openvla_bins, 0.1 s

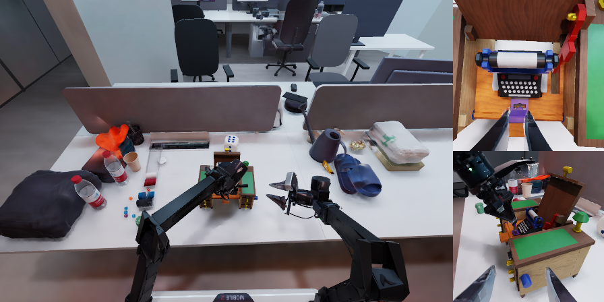R 180 160 788, -91 -13 38, 37 -67 64, 48. L 0 161 838, 0 26 97, 100 -2 0, 17. Camera 865, 1 -69 -72

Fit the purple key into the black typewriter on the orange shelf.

128 128 128 128 128 128 142 128 128 128 128 128 128 9
